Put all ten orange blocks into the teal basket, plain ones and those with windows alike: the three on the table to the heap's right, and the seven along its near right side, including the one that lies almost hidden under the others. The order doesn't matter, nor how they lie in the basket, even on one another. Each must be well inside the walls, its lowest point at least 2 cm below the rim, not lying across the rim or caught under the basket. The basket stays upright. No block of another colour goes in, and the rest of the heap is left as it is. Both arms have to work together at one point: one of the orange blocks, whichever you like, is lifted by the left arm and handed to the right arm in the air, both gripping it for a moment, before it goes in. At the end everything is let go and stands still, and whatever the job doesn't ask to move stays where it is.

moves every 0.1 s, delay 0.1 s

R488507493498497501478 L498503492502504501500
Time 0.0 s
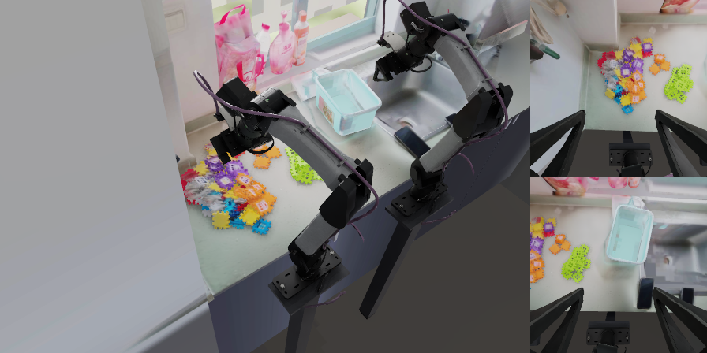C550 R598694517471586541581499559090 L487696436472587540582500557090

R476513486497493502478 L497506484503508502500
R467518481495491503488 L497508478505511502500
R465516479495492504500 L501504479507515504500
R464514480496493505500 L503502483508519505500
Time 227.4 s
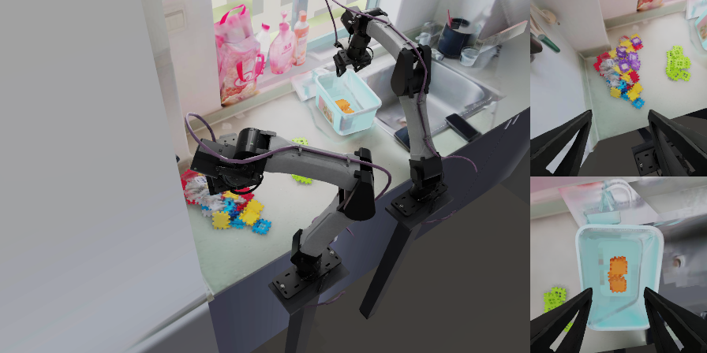C550 R580730567490597523592500540067 L484703419481579558595500530072

done
